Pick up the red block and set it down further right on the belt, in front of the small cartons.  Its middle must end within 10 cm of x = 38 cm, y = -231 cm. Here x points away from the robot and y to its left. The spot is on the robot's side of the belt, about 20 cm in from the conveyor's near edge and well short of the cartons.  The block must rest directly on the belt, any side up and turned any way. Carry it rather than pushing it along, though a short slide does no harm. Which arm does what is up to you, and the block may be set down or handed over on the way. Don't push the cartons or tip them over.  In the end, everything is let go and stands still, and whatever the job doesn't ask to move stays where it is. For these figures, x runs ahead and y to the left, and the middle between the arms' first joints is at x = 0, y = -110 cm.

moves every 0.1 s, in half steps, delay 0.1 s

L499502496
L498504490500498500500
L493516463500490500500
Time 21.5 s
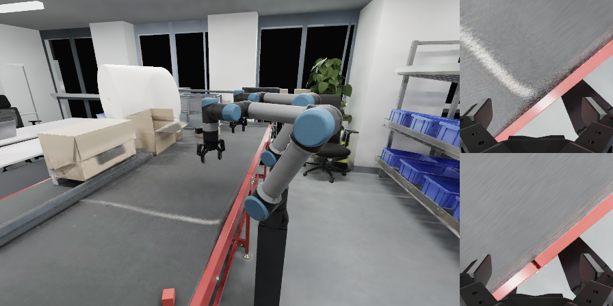C520 R514602652501600500583499556085 L475602504501600499583500556085

L486528438500484500500
L477548394500472500500
L470564357500464500500
L464580326500456500500
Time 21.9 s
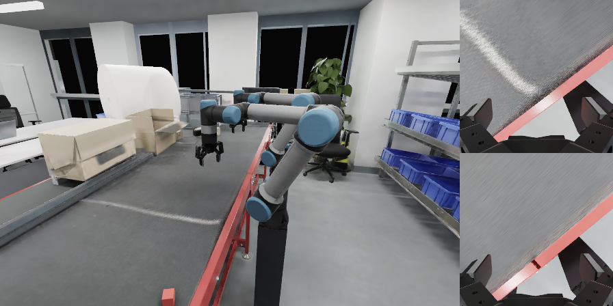C520 R514602652501600500583499556085 L473605495501600499578500563085

L459590302500452500500
L459596290500448500500
L459598282500446500500
L459600280500446500500
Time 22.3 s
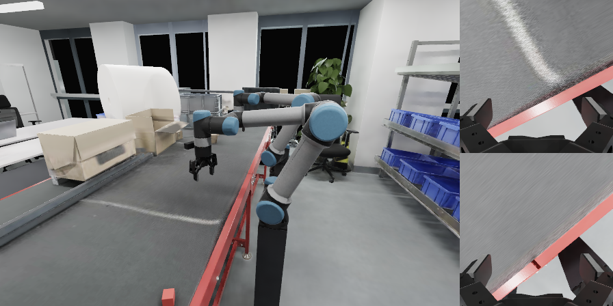C520 R514602652501600500583499556085 L467615472500600499564500577085

L461600277500444498500
L460602275500444498500
L460602275500444498500
L458600276500444500500
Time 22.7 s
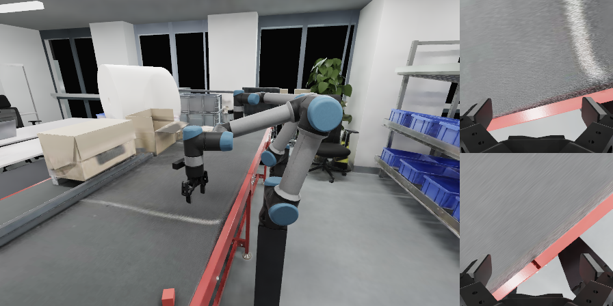C520 R514602652501600500583499556085 L462627446501600500544500590085

L458600276500444500500
L458600276500444500500
L459600278500444500500
L459600280500446500500
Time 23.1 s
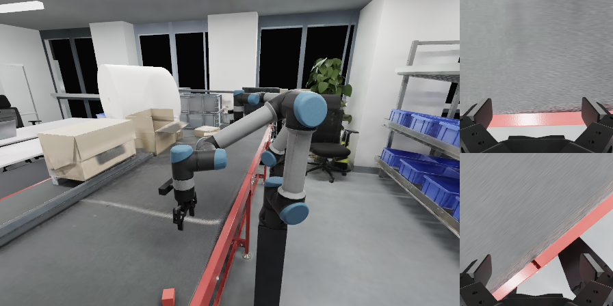C520 R514602652501600500583499556085 L456638419500600500522500597085

L458598284500446500500
L461592300500450500500
L466586315500454500500
L473570350502462500500
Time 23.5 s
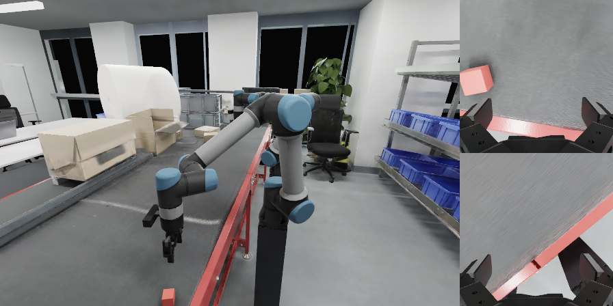C520 R514602652501600500583499556085 L450649394500600500501500600085

L479558380502470500500
L488542417502478500500
L492528447500486500500
L496518468500492500500
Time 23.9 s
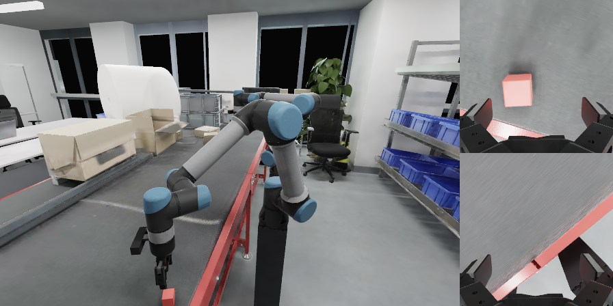C520 R514602652501600500583499556085 L448655381500600500489500599085

L499512484
L500508492
L503506495
L504506497
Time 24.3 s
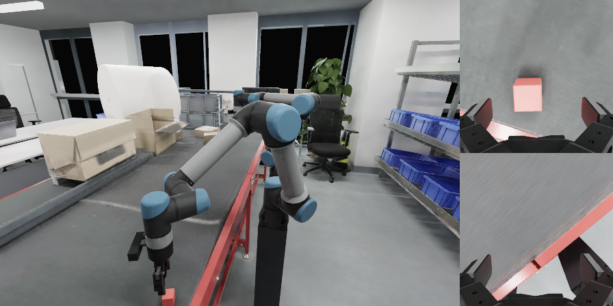C520 R514602652501600500583499556085 L447656379500600500487500599085

L504506497
L502506500
L502504500
hold
hold
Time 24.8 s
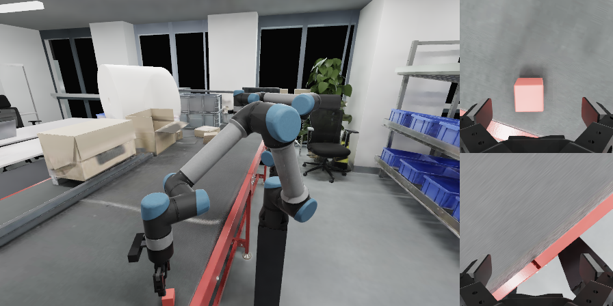C520 R514602652501600500583499556085 L448656379500600500487500599085

hold
hold
L502500500500500500483
L504500497500500500483
L509506492500500500483
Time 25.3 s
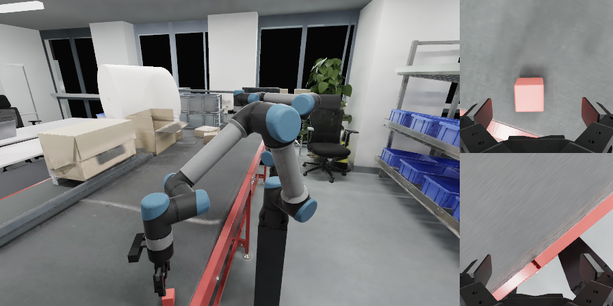C520 R514602652501600500583499556085 L448656378500600500487500599085

L512510488
L514530487500500500489
L514548487
L511564492
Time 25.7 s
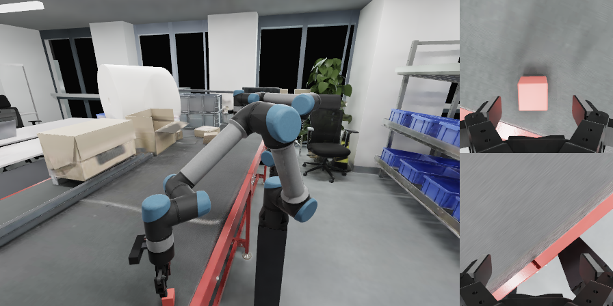C520 R514602652501600500583499556085 L449658377500600500487500599068

L507572495
L504568499
L502560500
L502546502
